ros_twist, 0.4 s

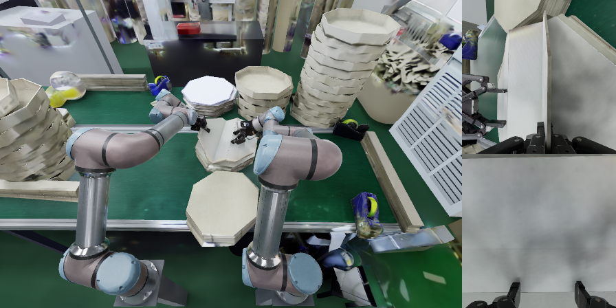R 693 -79 132, 16 69 -71, -98 22 0, 66. L 727 72 154, -16 -73 -66, 13 65 -75, 4. Camera -116 -54 970, 63 -1 -77, 0 -100 1

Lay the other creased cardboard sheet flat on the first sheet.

right_twist: {linear: {x: -0.001, y: -0.004, z: -0.026}, angular: {x: 0.00, y: 0.00, z: 0.00}}
right_gripper: {position: 0.066}
left_twist: {linear: {x: 0.000, y: 0.001, z: -0.001}, angular: {x: 0.00, y: 0.00, z: 0.00}}
left_gripper: {position: 0.017}
